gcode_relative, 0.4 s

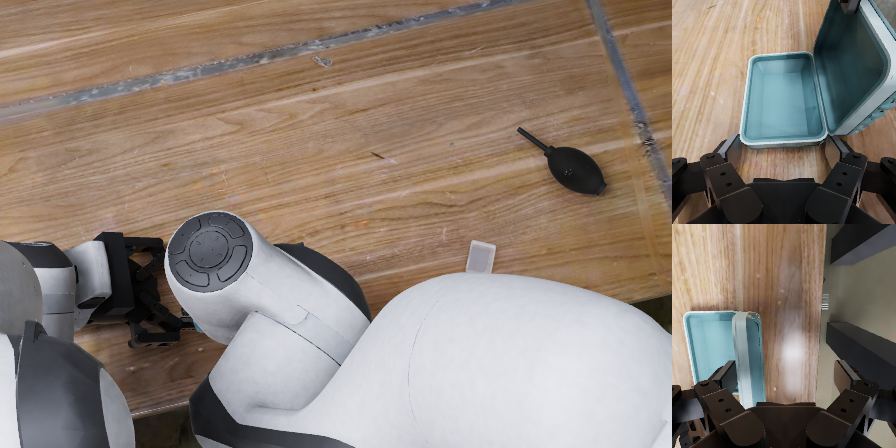R 350 67 103, -1 -1 -100, -100 -1 1, 85. L 441 142 20, 0 -74 -67, -100 0 0, 73. Camera 158 14 1020, 31 -8 -95, -24 -97 0

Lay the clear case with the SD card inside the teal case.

T1 G91 G1 X9.8 Y-66.4 Z8.2 A0.2 B0.0 C13.3 S52.0
T2 G91 G1 X1.6 Y1.0 Z-0.3 A0.4 B-0.1 C0.3 S33.0
